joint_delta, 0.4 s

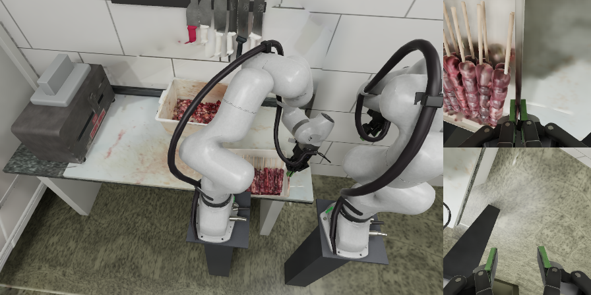R joints -37 -21 22 -162 12 142 -53, 337 -368 287, -1 0 -100, 49 -87 0, 56. L joints -28 42 -21 -125 19 138 -72, 248 -74 54, -30 29 -91, 12 -93 -34, 8. Camera -441 196 1189, 58 6 -81, 11 -99 1

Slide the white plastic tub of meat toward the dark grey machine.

R500500500500500500500501 L490551499547488519491492
